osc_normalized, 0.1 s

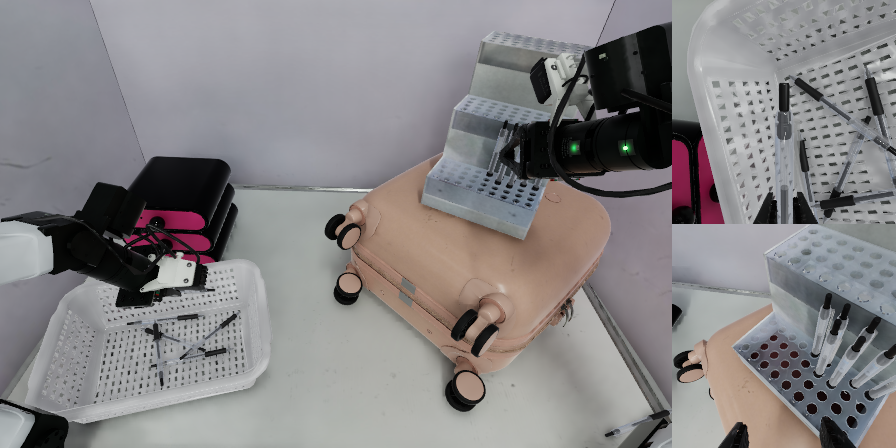R 312 -242 401, 78 24 -57, 24 -97 -9, 39. L 273 296 132, 38 -32 -87, -92 -1 -40, 8. Camera -176 8 685, 76 1 -65, 3 -100 2

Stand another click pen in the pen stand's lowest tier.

[-0.061, 0.126, 0.011, 0.082, 0.052, 0.054, 0.12, -0.018, -0.081, 0.124, -0.040, -0.013, 0.050, 1.00]
